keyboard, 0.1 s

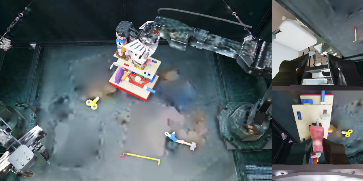R 24 747 513, -23 96 13, -47 1 -88, 19. L -265 721 118, 48 78 -41, 63 2 78, 40. Camera 961, 1 89 45, 100 -1 0

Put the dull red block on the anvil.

R> a2 f1 w1 x19 L> x1
